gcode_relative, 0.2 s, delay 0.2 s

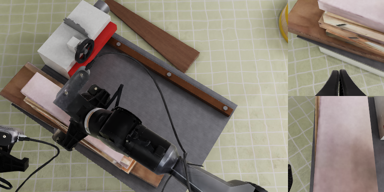R 313 174 227, 37 55 -75, 84 -55 0, 94. L 246 299 248, 65 -13 -75, -20 -98 0, 0. Camera 88 11 934, 36 0 -93, 0 -100 0

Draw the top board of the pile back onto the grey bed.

T1 G91 G1 X0.3 Y0.2 Z-0.9 A-0.1 B0.1 C0.0 S93.4
